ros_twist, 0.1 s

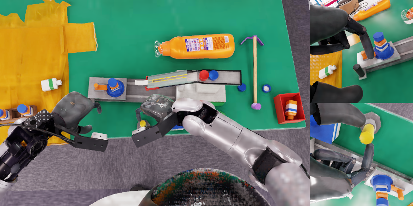R 302 46 79, -30 41 -86, 74 67 6, 28, tips 26 125 114, 34 124 151, 23 95 76, -2 102 77, -25 106 74. L 310 199 134, -2 -23 -97, -87 48 -10, 45, tips 48 -119 121, 49 -137 149, 20 -97 66, 0 -104 68, -17 -108 66. Camera 145 9 985, 24 0 -97, -1 -100 0

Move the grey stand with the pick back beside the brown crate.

right_twist: {linear: {x: 0.006, y: -0.204, z: 0.070}, angular: {x: -0.30, y: -0.28, z: -0.09}}
right_gripper: {position: 0.036}
right_thumb: {thumb_x: -0.001, thumb_y: -0.009, thumb_z: 0.019}
right_index: {index_x: 0.001, index_y: 0.009, index_z: 0.004}
right_middle: {middle_x: 0.000, middle_y: 0.000, middle_z: 0.000}
right_ring: {ring_x: 0.000, ring_y: 0.000, ring_z: 0.000}
right_little: {little_x: 0.000, little_y: 0.000, little_z: 0.000}
left_twist: {linear: {x: -0.020, y: -0.202, z: -0.101}, angular: {x: -0.37, y: 0.08, z: 0.69}}
left_gripper: {position: 0.050}
left_thumb: {thumb_x: 0.000, thumb_y: 0.000, thumb_z: 0.000}
left_index: {index_x: 0.000, index_y: 0.000, index_z: 0.000}
left_middle: {middle_x: 0.000, middle_y: 0.000, middle_z: 0.000}
left_ring: {ring_x: 0.000, ring_y: 0.000, ring_z: 0.000}
left_little: {little_x: 0.000, little_y: 0.000, little_z: 0.000}
